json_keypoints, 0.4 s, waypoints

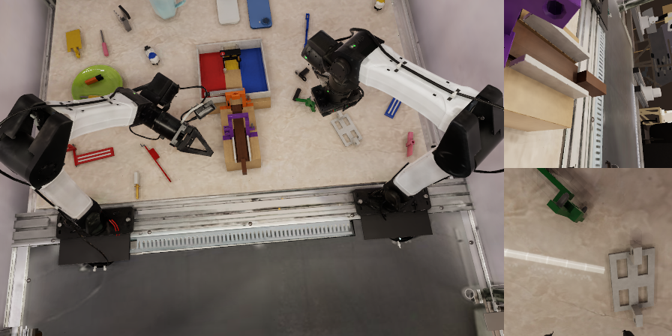R 229 -237 126, 7 -5 -100, 26 -96 6, 41. L 148 84 93, -51 -78 -35, -43 -12 89, 21. Camera -143 -11 912, 28 -2 -96, -8 -100 0
{"right": {"points": [221.3, -231.6, 245.4, 221.3, -208.0, 123.9, 237.0, -266.7, 127.7]}, "left": {"points": [209.3, 177.9, 135.2, 138.9, 81.4, 111.4, 156.6, 86.2, 74.8]}}

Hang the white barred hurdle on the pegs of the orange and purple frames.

{"right": {"points": [212.0, -309.5, 234.9, 201.2, -280.6, 114.9, 223.5, -337.7, 114.8]}, "left": {"points": [209.3, 177.8, 135.1, 138.9, 81.3, 111.4, 156.6, 86.1, 74.7]}}
